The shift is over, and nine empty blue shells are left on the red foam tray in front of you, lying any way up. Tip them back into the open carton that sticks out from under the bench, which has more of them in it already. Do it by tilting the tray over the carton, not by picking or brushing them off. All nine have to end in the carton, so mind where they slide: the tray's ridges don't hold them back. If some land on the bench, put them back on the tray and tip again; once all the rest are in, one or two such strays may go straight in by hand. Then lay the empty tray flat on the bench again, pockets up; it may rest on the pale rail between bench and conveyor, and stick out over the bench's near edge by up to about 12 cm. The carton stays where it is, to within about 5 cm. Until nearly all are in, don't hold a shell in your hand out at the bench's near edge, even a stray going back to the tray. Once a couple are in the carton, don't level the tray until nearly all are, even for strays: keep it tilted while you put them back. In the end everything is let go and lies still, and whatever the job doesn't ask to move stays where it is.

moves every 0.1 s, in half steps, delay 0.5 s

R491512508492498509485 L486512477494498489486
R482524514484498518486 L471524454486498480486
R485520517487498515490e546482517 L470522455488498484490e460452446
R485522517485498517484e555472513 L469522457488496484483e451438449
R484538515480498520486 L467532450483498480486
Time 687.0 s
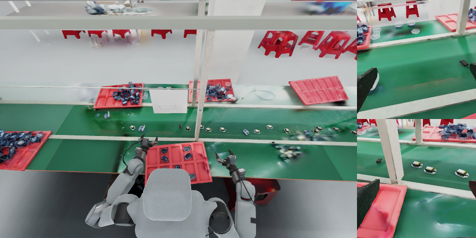C552 R576754376477526594597502523101e581762221 L445751412519527594598502480101e378765271

R488530514485498514490 L472526459488498484490
R488528514487498515483e544476517 L469526462488496484483e485456444
R484536515482498521485e564456519 L471536454484498476485e487450436
R491536511485498514490 L475530465488498487490
R492538509485498514484 L471536466486496485484
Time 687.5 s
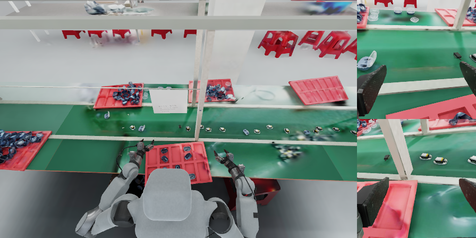C552 R573759379471534590595519523079e589760225 L439757402523534591597483482079e372757260

R487544512479496521486e544472528 L472542459483496477486
R492536512485498514491e550460522 L472536468488496484490e500468457
R496540510485498514492 L473538471488496484492e495462463
R485554508479498521494 L475550462483498477494
R496540510485500514500e537466525 L476542473486496482500
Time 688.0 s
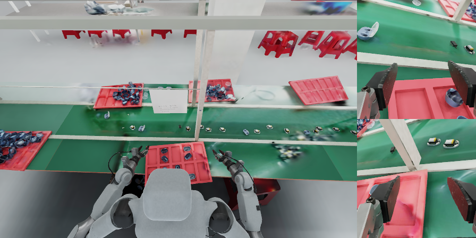C552 R568767383463541583590539521055e599756231 L432765392529541587592463487055e371748244

R495538509488498514500e545452524 L474540478486496485500
R493548505484498515500 L483540474486498482500e495472482
R496550505484498515500 L476544476488496484500e489466485
R499526504491498508500e534458522 L486528485492498493500
R500520506492500506500e541444523 L488524489492498493500
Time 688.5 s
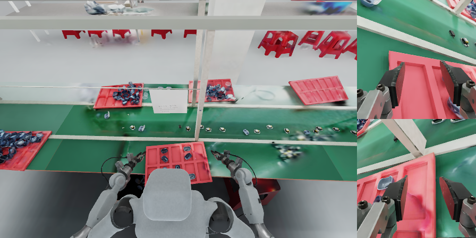C552 R565775385455545577582554517040e606751237 L427774384534546582584447495041e373743234

R497528500492498506500 L494522489494500489500
R498532499491500508500 L491524489494500492500e489478501
R500522503492500506500e527456524 L491522492494498495500e485476502
R500516503495500503500e534442528 L494518492495500496500
R501520498495498503500 L495516493497500495500
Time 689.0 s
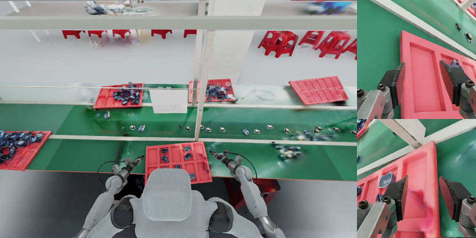C552 R564783387448547571575565512040e615742243 L423783379538549578577436502041e373739230

R497522497493498505500 L495516493495500493500
R502518501495500503500e520460526 L497516492495498493500e490484502
R499512502497500503500e524450527 L495514493e489480504
R501512496 L500510494
R501510496 L500504497
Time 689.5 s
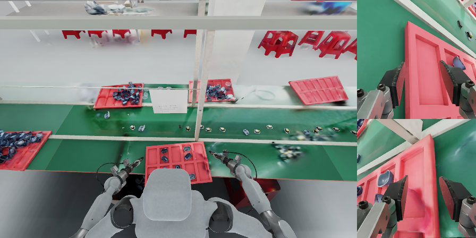C552 R563787388445548568572569509040e621733249 L422787377541550576573432505041e371735230

hold
hold
hold
hold
R489524506 L511526512498502499500
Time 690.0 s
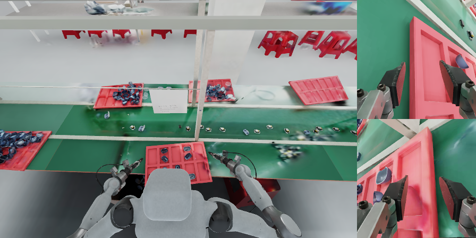C552 R563790388443548567570571508040e624727253 L421790376542550576570429507041e370733230

R478548513499502502500 L521550524498504499500
R477552511 L524552524
R477540511e491532516 L525540517
R475530510e492526515 L526532512
R480520504 L518520510
R483510501 L514510505
R484506500 L516506503
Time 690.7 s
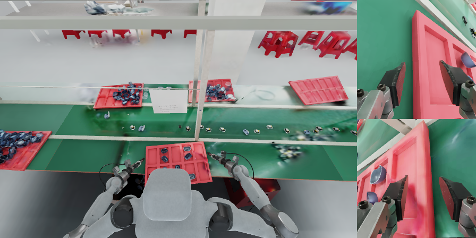C552 R560796389443548567569572507040e624730255 L424796379544550575570429507041e368735235

R481504497 L517504502
R481502497 L516502500
R490502496500500500490 L508502499497502500490
R497502497500500500490e505490504 L501502498497502500490
R501500498500500500463e506486505 L496500499500500500463
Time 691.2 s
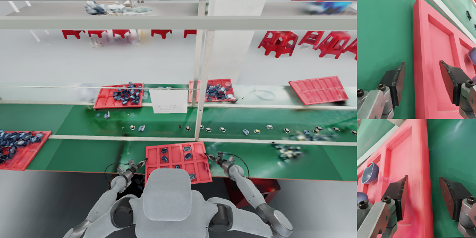C552 R556802391444548567569572507040e622736258 L428802381544550575570429506040e367740240

R503498497500498500468 L493498499501500498467
R495496496500498503480 L500494497501502498480
R491494495500498503484 L508492497
R491486495499498502484 L510484498
R493480496500498500484 L504480498
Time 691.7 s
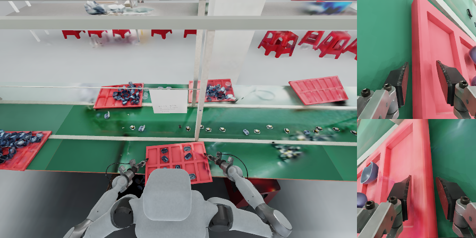C552 R555802391445549568570571506026e622736258 L429802381544551574571430507027e367741241

R494482500 L500486500
R496494499 L503494500
R496498499
R497498500
R497496500
